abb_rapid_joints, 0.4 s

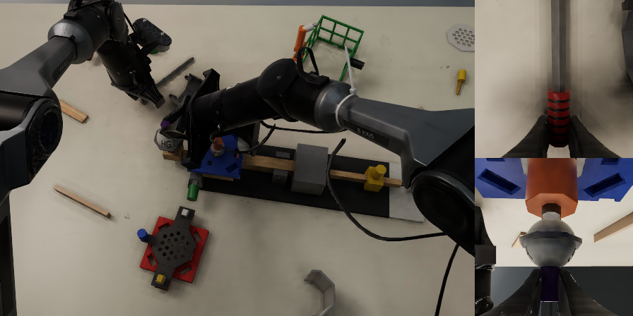R joints 38 121 -82 67 35 87, 343 117 115, 13 75 -64, -98 18 0, 15. L joints -10 135 -106 -7 59 39, 477 193 14, 9 -10 -99, -71 -71 1, 16. Camera -4 23 705, 44 -2 -90, -1 -100 1
T_ROB_R: MoveAbsJ [38.4,120.5,-81.7,67.3,35.1,86.8], vmax, fine, tool0;
T_ROB_R: g_MoveTo 14.7;
T_ROB_L: MoveAbsJ [-9.8,135.4,-106.2,-6.9,58.8,39.1], vmax, fine, tool0;
T_ROB_L: g_MoveTo 15.6;

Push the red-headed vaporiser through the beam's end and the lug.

T_ROB_R: MoveAbsJ [38.0,120.3,-81.2,68.6,35.3,85.7], vmax, fine, tool0;
T_ROB_R: g_MoveTo 0.0;
T_ROB_L: MoveAbsJ [-9.4,132.7,-108.4,-5.8,62.8,38.7], vmax, fine, tool0;
T_ROB_L: g_MoveTo 0.0;
